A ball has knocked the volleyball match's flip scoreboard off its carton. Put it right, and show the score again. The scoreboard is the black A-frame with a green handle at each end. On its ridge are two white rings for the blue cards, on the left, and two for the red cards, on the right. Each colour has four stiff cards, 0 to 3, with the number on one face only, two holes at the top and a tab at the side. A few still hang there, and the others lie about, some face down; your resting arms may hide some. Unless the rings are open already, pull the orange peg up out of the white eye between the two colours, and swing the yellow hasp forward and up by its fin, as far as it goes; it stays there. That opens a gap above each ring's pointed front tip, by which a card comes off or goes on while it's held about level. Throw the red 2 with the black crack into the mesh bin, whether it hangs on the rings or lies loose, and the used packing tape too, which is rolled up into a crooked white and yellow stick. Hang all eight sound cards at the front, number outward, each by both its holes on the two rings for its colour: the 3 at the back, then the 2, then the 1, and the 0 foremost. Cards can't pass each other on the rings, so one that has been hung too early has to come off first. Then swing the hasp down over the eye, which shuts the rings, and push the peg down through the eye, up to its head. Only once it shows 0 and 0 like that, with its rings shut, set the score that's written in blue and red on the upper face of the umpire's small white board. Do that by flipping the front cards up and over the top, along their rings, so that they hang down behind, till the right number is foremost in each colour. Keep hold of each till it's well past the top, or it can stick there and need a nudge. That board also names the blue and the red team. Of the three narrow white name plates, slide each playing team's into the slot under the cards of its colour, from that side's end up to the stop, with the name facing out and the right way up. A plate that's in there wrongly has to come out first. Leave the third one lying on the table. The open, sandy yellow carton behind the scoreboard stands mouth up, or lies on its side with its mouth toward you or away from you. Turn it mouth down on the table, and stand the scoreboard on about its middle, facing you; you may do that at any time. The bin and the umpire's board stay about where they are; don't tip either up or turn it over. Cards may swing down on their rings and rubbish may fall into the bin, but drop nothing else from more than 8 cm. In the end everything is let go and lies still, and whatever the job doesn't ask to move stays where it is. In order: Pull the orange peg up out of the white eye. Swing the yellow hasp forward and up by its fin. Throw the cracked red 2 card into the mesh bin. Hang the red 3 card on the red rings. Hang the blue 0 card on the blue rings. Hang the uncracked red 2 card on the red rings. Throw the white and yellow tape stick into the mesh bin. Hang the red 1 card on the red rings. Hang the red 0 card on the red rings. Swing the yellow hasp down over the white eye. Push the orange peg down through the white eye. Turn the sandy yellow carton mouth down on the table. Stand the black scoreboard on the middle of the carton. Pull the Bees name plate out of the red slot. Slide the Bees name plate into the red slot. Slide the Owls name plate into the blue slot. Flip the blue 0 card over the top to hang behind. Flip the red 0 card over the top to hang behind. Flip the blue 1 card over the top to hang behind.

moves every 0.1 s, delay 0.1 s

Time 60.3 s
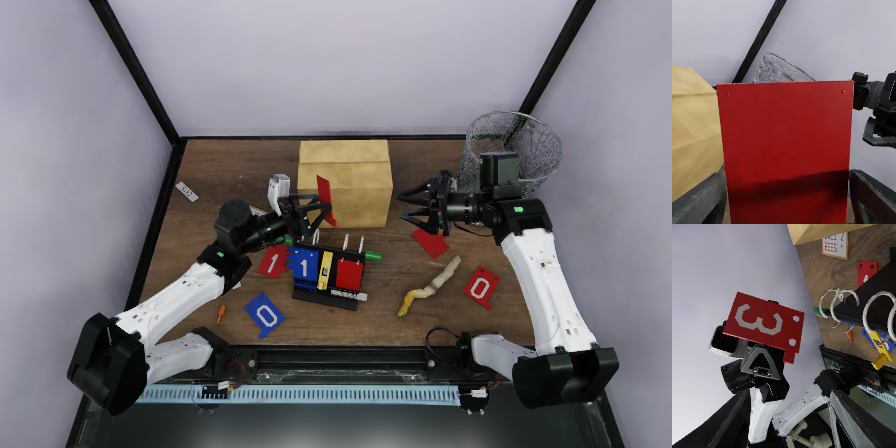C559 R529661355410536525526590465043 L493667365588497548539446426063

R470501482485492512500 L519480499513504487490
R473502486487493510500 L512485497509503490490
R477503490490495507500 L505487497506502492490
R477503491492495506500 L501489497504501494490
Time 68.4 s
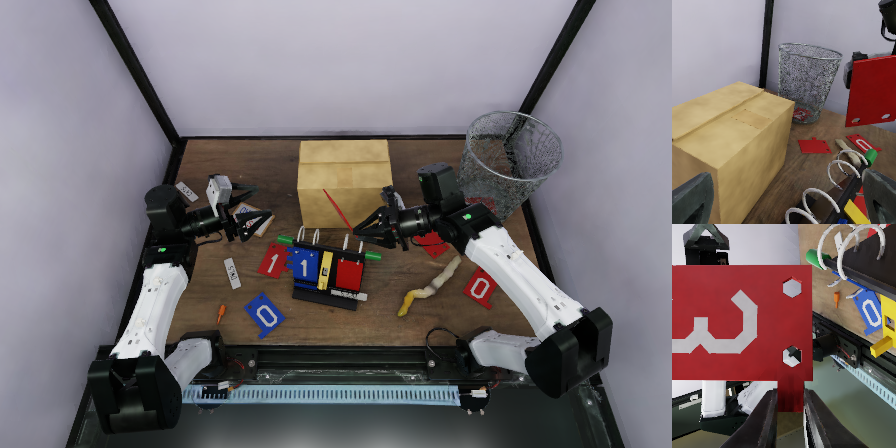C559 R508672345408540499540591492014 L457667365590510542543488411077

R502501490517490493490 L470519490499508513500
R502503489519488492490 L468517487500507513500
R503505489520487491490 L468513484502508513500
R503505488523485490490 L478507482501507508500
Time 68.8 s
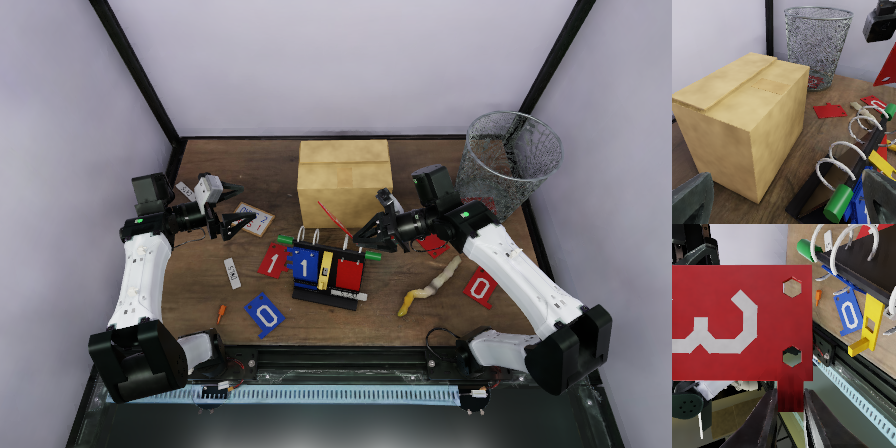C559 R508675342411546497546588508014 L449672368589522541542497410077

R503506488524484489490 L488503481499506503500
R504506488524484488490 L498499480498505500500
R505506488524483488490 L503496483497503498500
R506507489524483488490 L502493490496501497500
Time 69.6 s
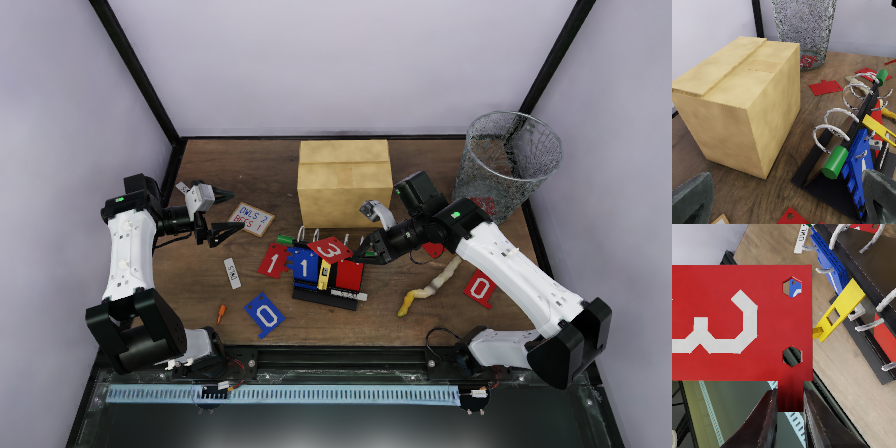C559 R508682335426567494552562559014 L444674364589528536536504407077

R508505492524483488490 L501498497495499496500
R508504493524483489490 L501498498497500497500
R508503493525483489490 L501498499498500497500
R509503495525483489490 L501498500
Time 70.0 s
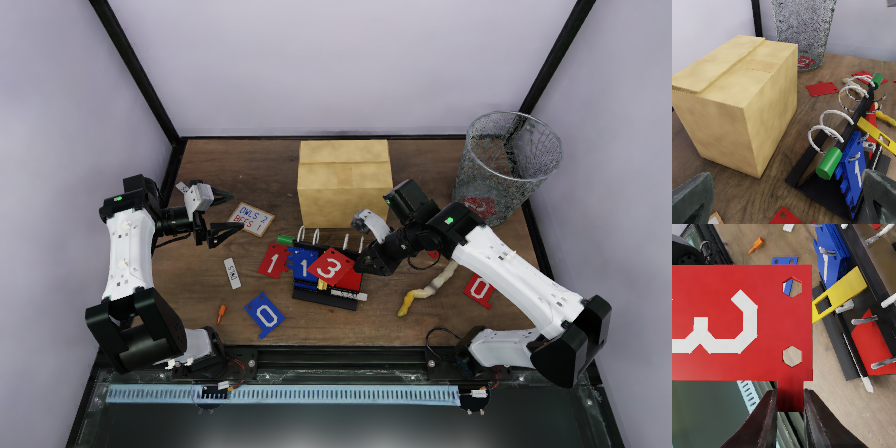C559 R508685333434575497547545576014 L444674363589528535537500407077

R510505496525484489490 L500498501
R512508499525485488490 L500498501
R513513502524485487490
R514517510521487488490
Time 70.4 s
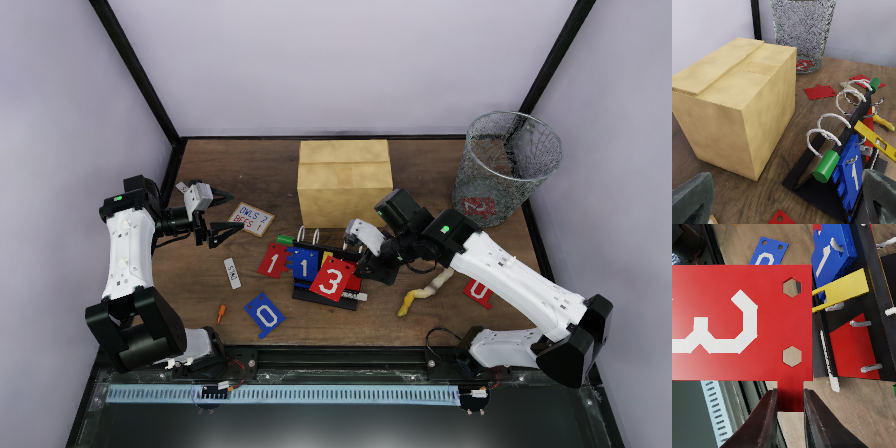C559 R509689331443582505536519591014 L444673363590526535537499407077

R514517517517490490490
R512514520514492492490
R508508516510495495490
R507507516507497496490
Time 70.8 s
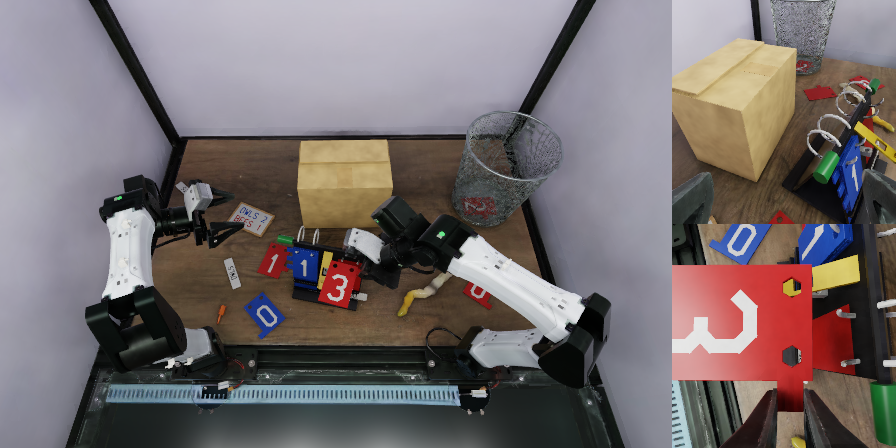C559 R512693333449586510528505596014 L444673363590526535537499407077

R507506514504498498490
R507506514503499498490
R506506513
R505505511
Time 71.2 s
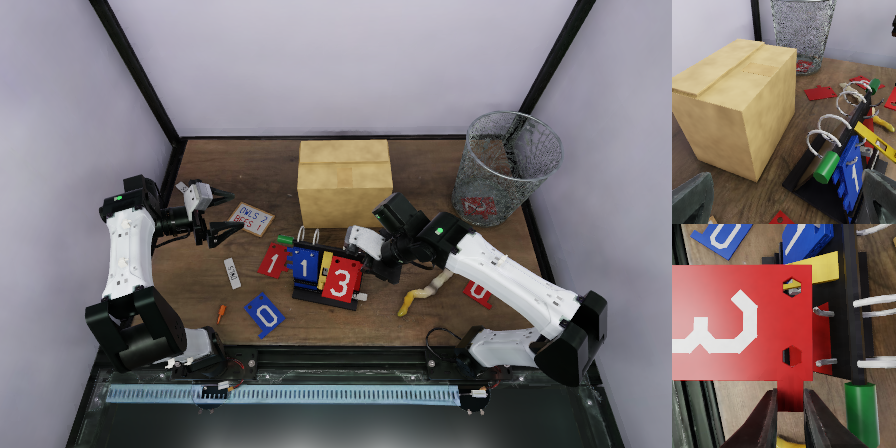C559 R513695337451586513527500596014 L444673363590526535537499407077

R505504510
R505504510
R504503507
R503502504
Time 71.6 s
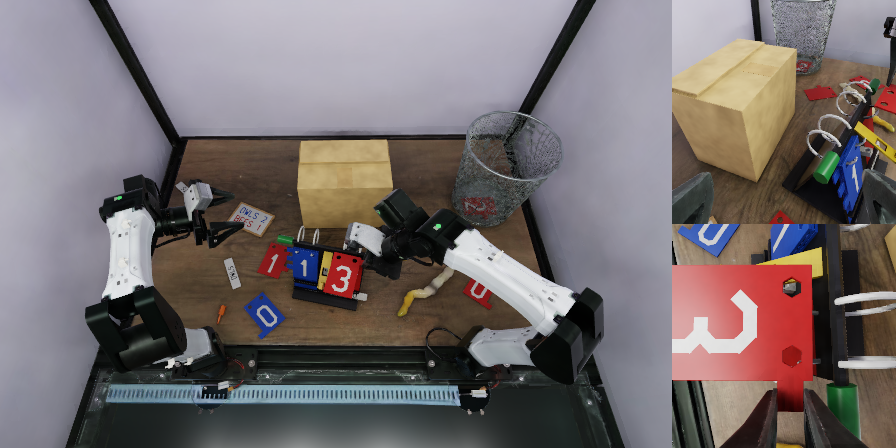C559 R514696340452586515527499596014 L444673363590526535537499407077

R502501501
R502500500
R502500499
R502500499
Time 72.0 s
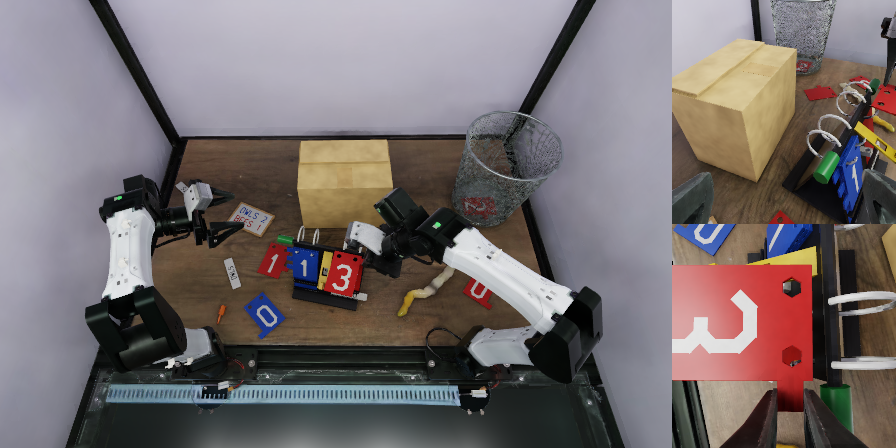C559 R514696341452586515527498596014 L444673363590526535537499407077

R501500498
R501500498
R501501498
R501501499
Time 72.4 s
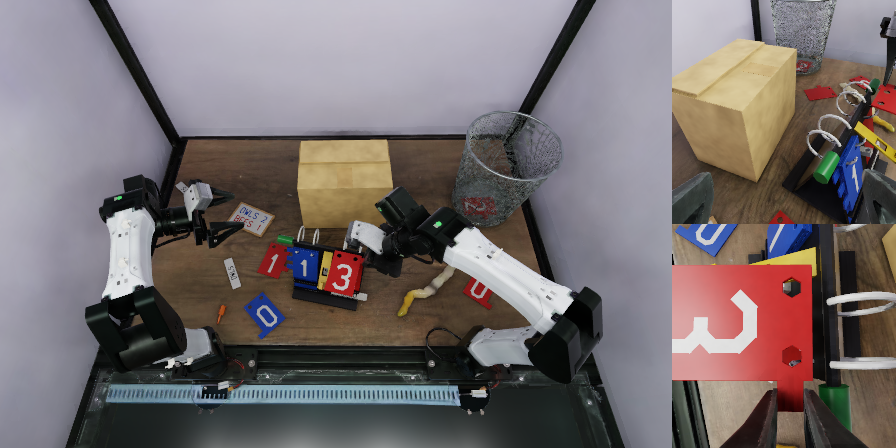C559 R514696341451586514526499597014 L444673363590526535537499407077

R501501499
R501501499
R501501499
hold
hold
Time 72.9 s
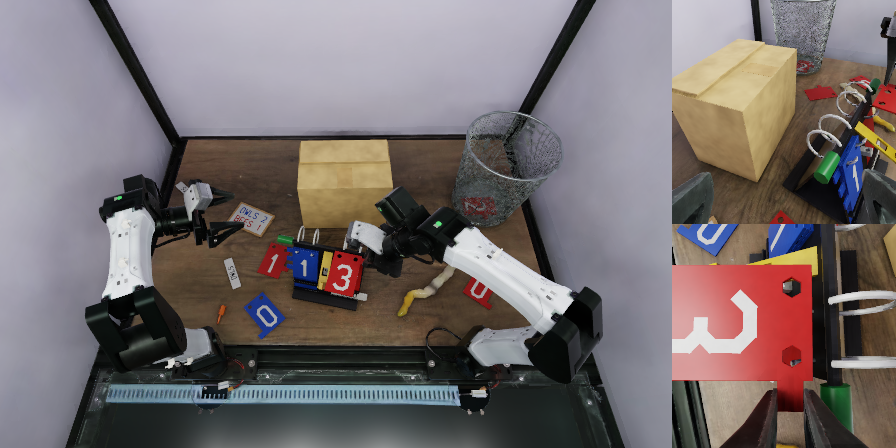C559 R514696341451586514526499597014 L444673363590526535537499407077

hold
R502503500500499500490
R503505501
R504507502501497501490
R503506502501497502490
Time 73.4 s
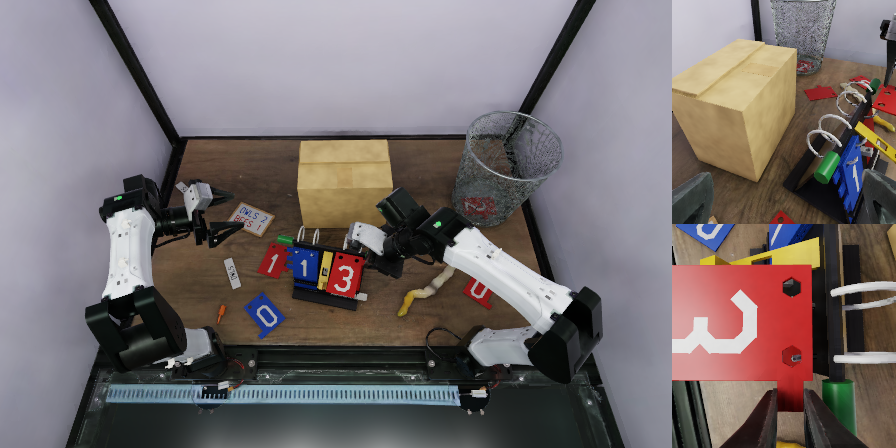C559 R515698341452587512526500597014 L444673363590526535537499407077

R500503502502497503490
R497498503503497503490
R497495503503498503490
R497494502503499503490
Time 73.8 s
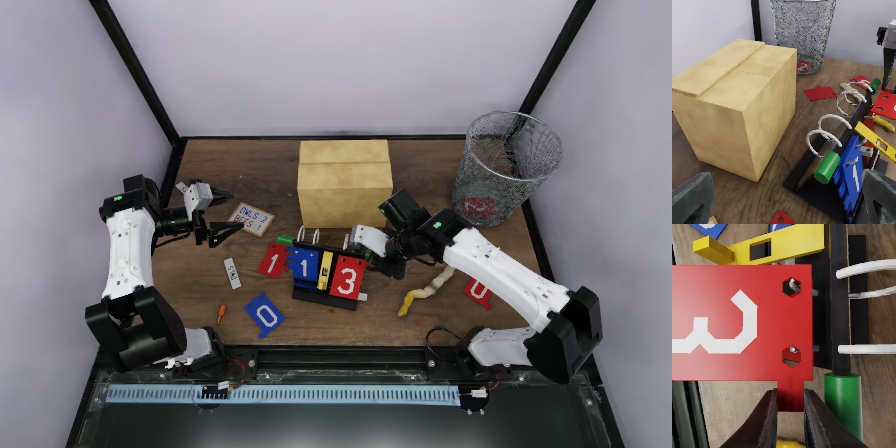C559 R516700341452587511524501597014 L444673363590526535537499407077

R497494502503499503490
R497494502503499503490
R497495502502499502490
R498495501
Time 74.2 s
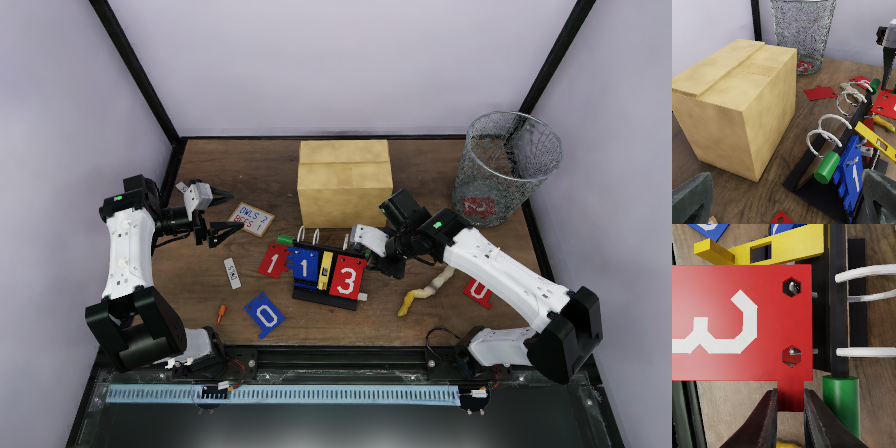C559 R516700341451586511523500597014 L444673363590526535537499407077

R499496501
R499497501
R499497501
R499497501
R500498501
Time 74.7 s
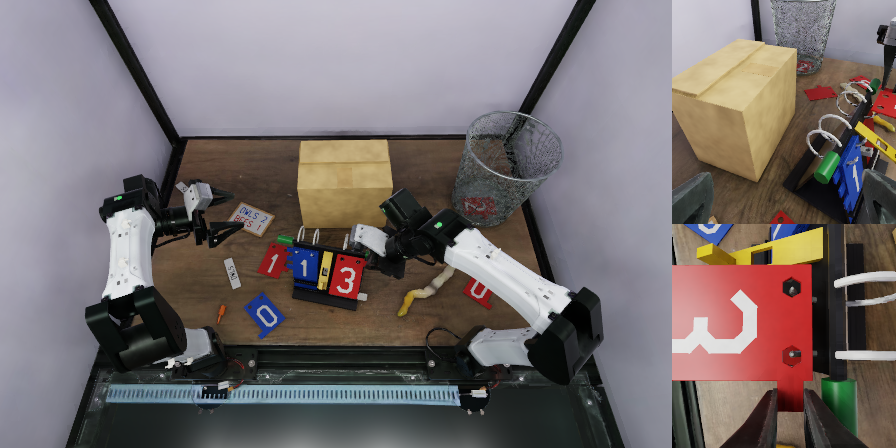C559 R516699341450586512523500597014 L444673363590526535537499407077

R500498501
R500498501
R499498501
R500498501
R500498501
R499498501
R499498501
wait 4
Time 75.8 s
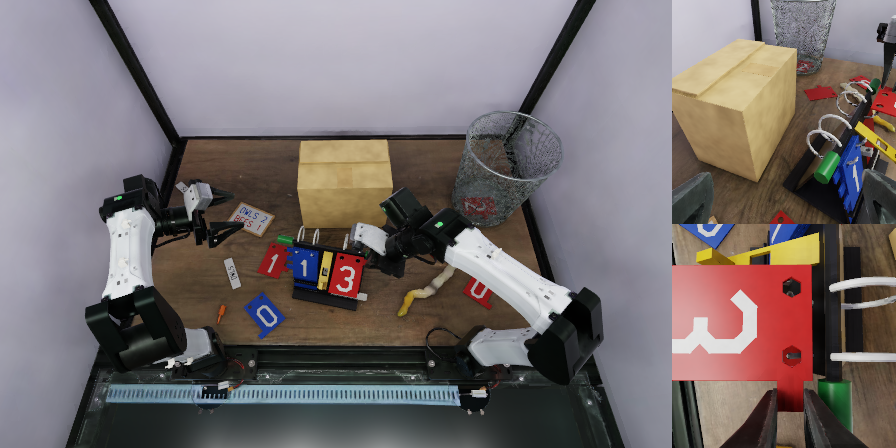C559 R515698342450586512523499597014 L444673363590526535537499407077

hold
R500502499
R500503499
R501504499
R501505499
R501507499
R501508499
R501511499
R501513499
R501516499
R502516499
R501514499
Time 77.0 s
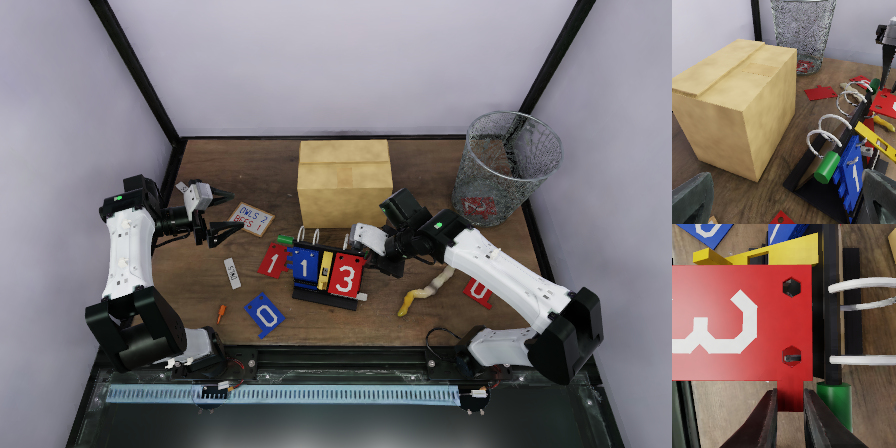C559 R515699342450585513523499597014 L444673363590526535537499407077

R502512499
R502511498
R502511498
R502512497
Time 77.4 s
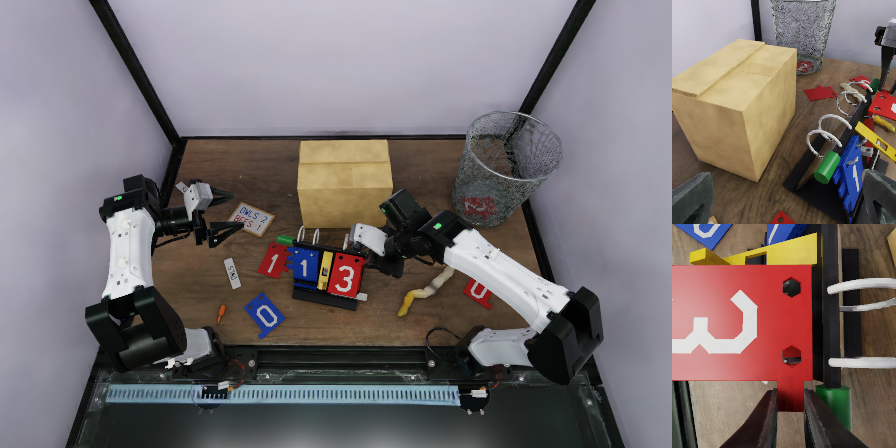C559 R515700342449585513523499597014 L444673363590526535537499407077

R503512497
R503511498
R501505499
hold
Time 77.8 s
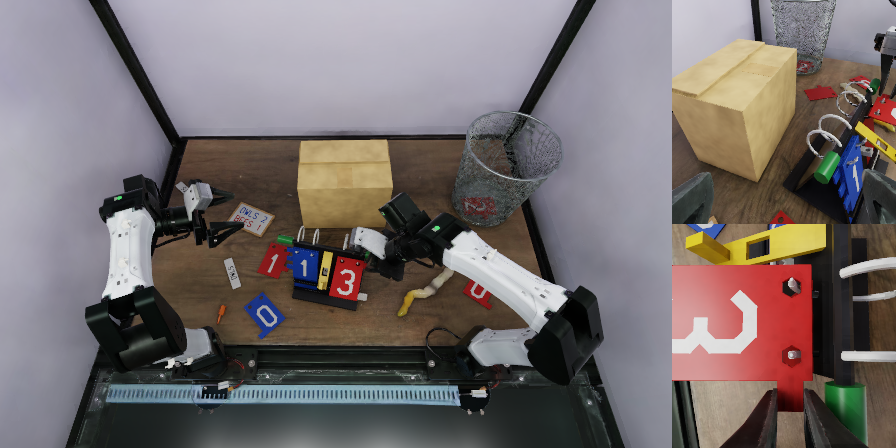C559 R516703341450586512523500597014 L444673363590526535537499407077

hold
hold
R500500501501500500515
R500500501501500500515
R500500501501500500514
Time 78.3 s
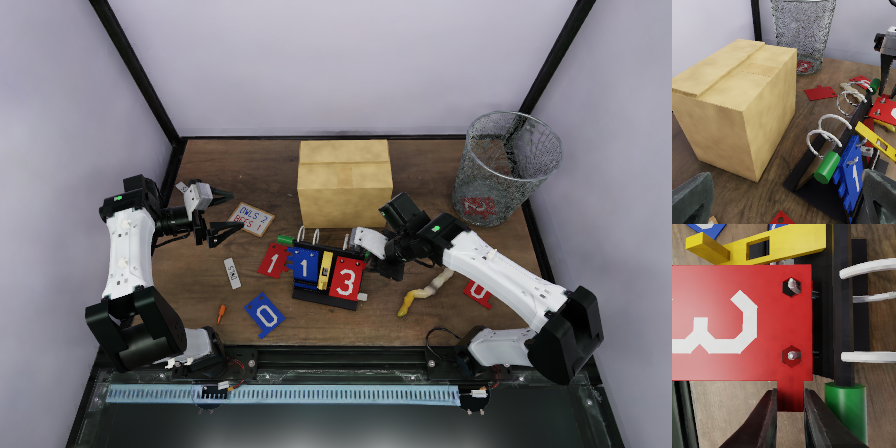C559 R515703341450586511522501597020 L444673363590526535537499407077

R501501503
R502501503
R502501503
R501501503
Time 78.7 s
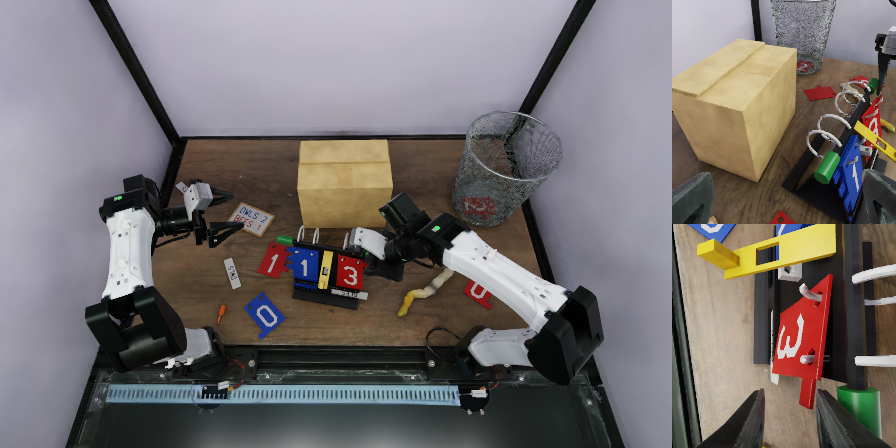C559 R515702341449585510522501598027 L444673363590526535537499407077

R501501503
R501501503
R501501502
R501501502
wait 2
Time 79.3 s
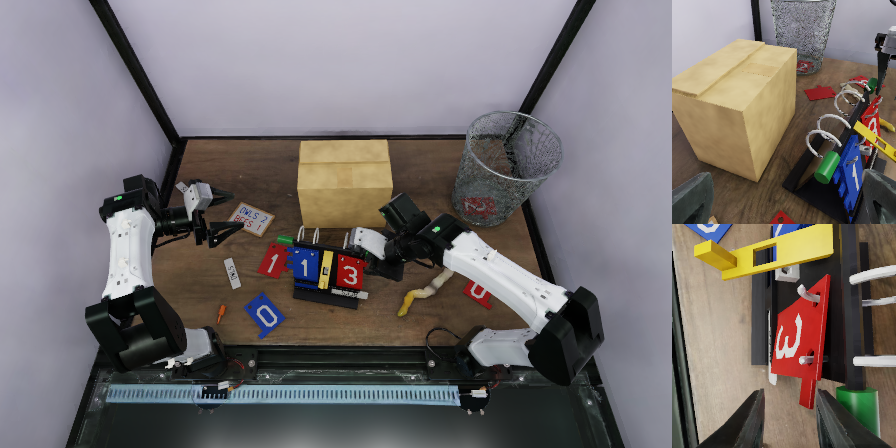C559 R515702341449585512522500598027 L444673363590526535537499407077

hold
R501497494 L501505497497495501500
R500492487 L501510495494491501500
R500487481 L502517490490485502500
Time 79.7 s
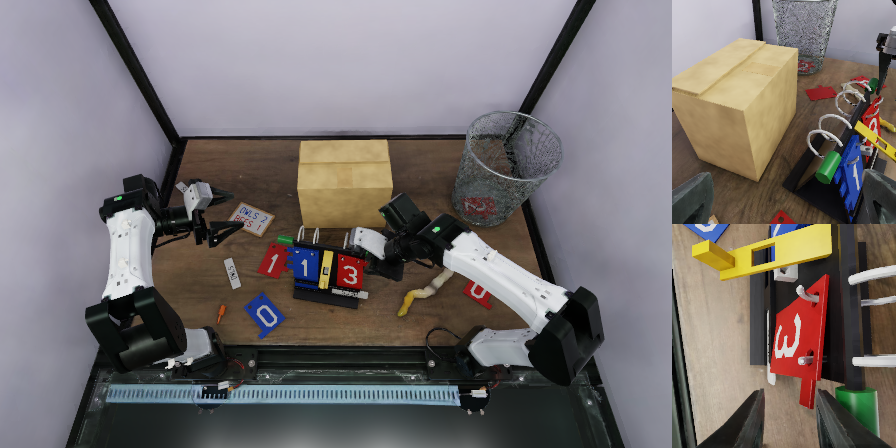C559 R515702341450586513522499597027 L444674363589527537538498408077

R501483476 L502520488488481503500
R500486477496501501500 L501523490486477503500
R501490481494501501500 L501525493484475503500
R501494485493501501500 L500527495483474502500
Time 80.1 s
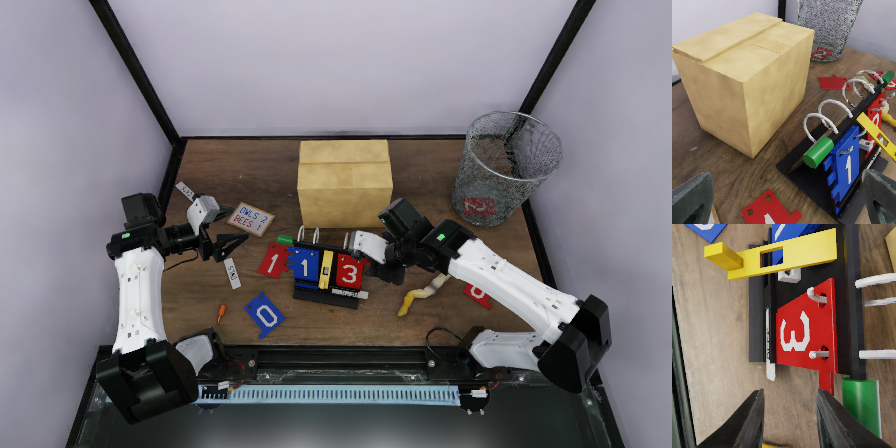C559 R516699339452586518523492597028 L445680357579535550556491417077

R500495487493501502500 L497528497483473502500
R499494487493500502500 L495529497483472502505
R499494487493500502500 L495529497483471503505
R498494488494499503500 L494530496483470503506
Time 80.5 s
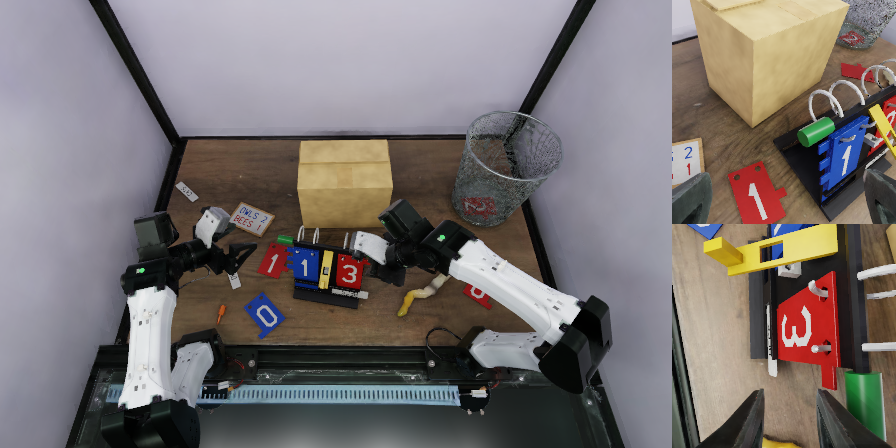C559 R516700338453586517524494597028 L446686353568544558570482431080

R497492491496499503500 L493530496484470503500
R496492494498498503500 L490531496484468503500
R496494497 L489530496485467504500
R497497499 L488532496484466504500
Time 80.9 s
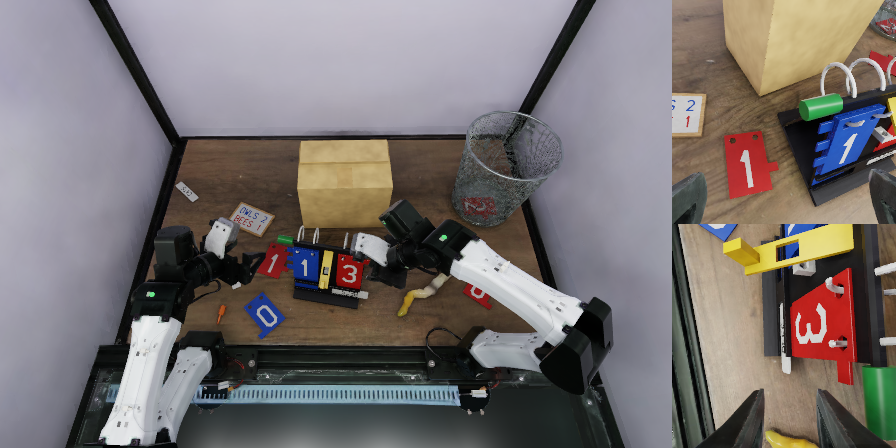C559 R516699336451586513524499597028 L448692348554555564583477450084

L486532494484465505500
L483532494484464505500
L482532493485463505500
L482532493485463506500
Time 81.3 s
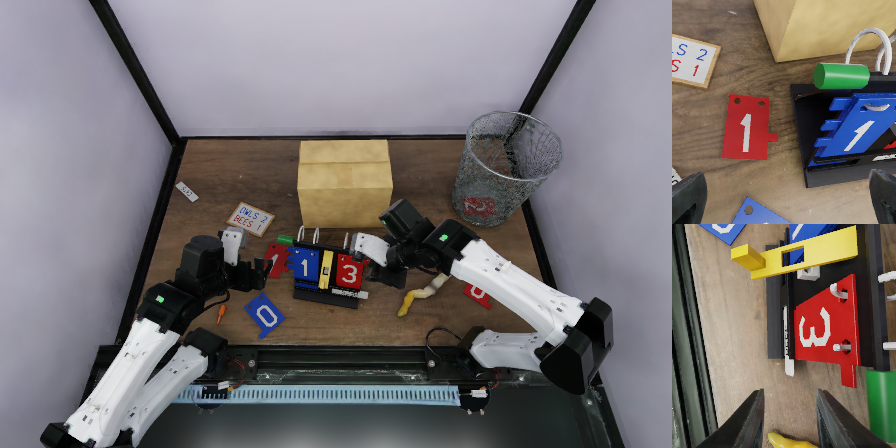C559 R516698335450586512523499597028 L450700344538567564593474473084

L483532493486464506500
L484529492487464506500
L485525492489464506500
L487521491491465505500
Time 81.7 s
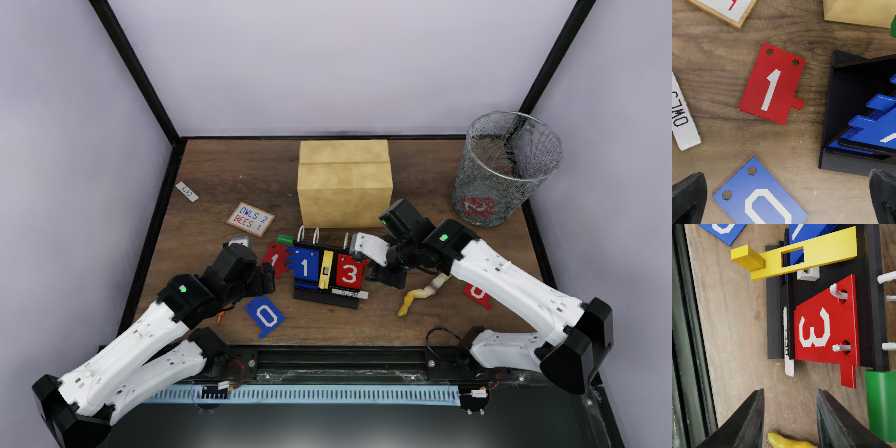C559 R516698335450586513523499597028 L448712339514583555598480506084

L489518491492466505500
L490516491493467504500
L492515491493468504500
L493516490493470504500
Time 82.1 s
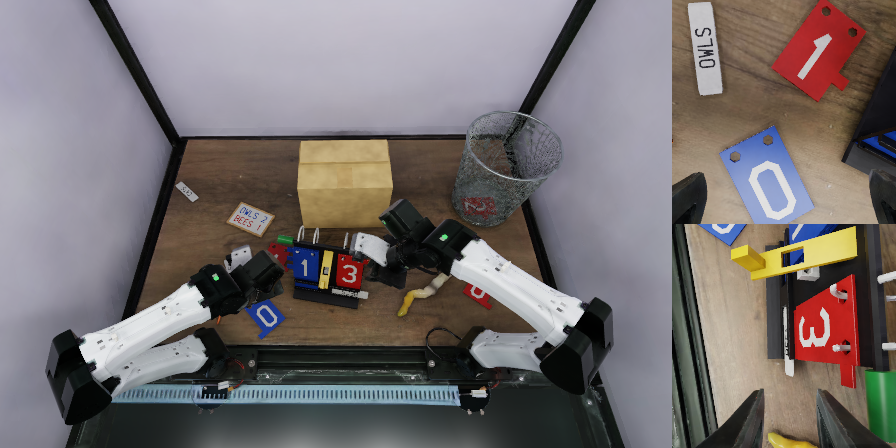C559 R516698335450586513523499597028 L447719334494590543593489536084

L494517489492471505500
L495518489493475504500
L496518490495479503500
L497517491496484502500
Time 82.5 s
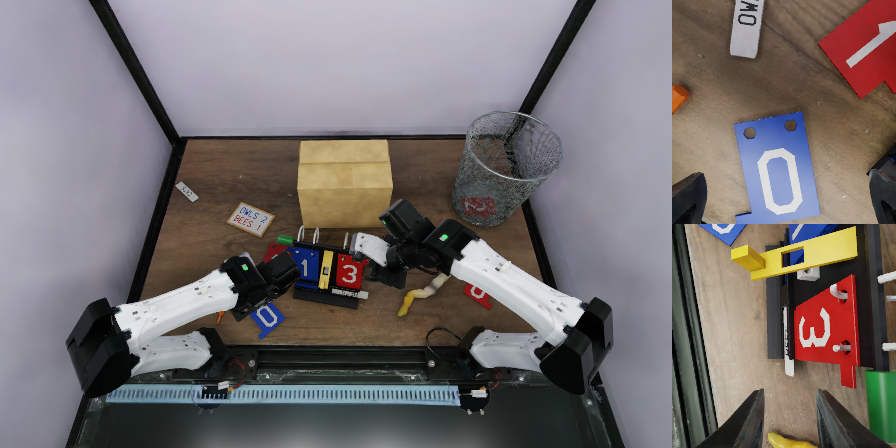C559 R516698335450586512523499597028 L447725332481593531583498556084

L497512494498489501500
L497512496499493502500
L497512497501496502500
L496513498501498502500
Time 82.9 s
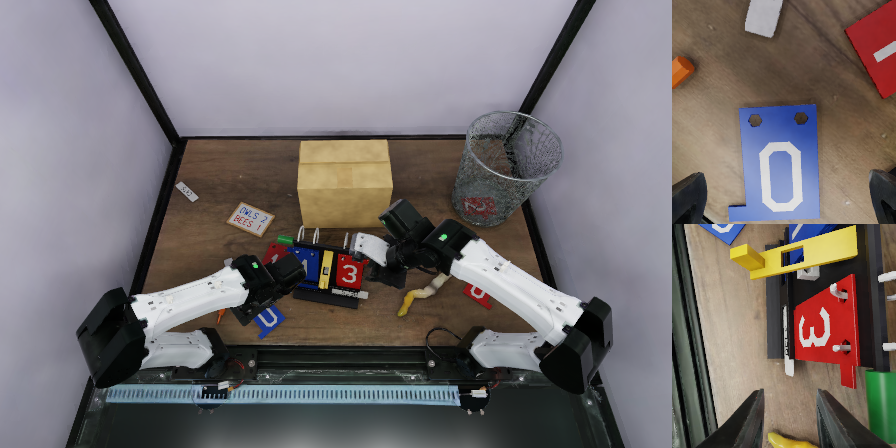C559 R516698336451586513523499597028 L447728330478594525576500565084

L494514497501499503500
L494514497500499503500
L494515497500499503500
L494514497500499503500
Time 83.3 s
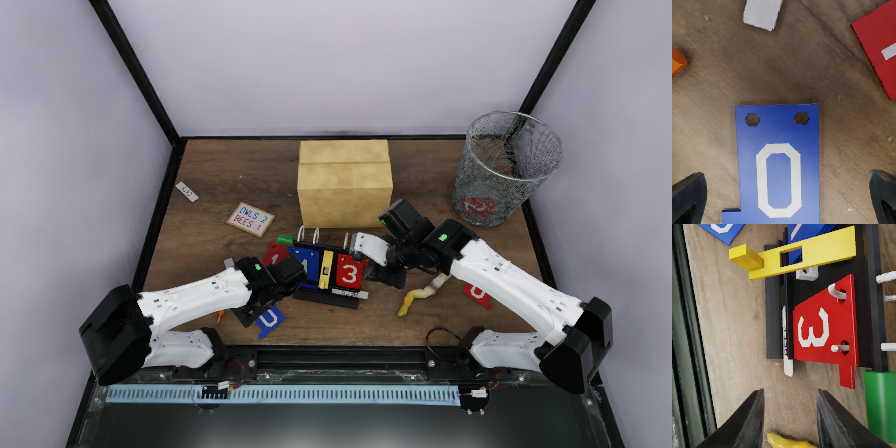C559 R516698336451586513523499597028 L447731330478594525575500566084

L494510497501499503500
L494507498501500503500
L494505498501500503500
L493505498501500504500
